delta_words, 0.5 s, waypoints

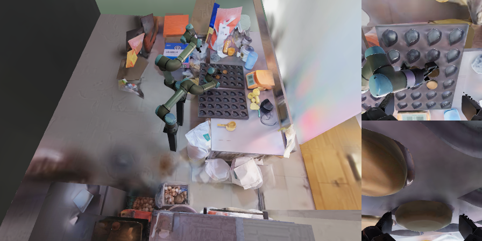R 506 1785 1689, 45 65 62, -81 0 59, 88. L 238 1416 1668, 50 86 -6, 14 0 99, 88. Camera 1828, 0 89 46, 100 0 0

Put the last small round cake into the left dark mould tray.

R left 65 up 117 near 117 cw 1 L right 0 tipaway 0 close 1
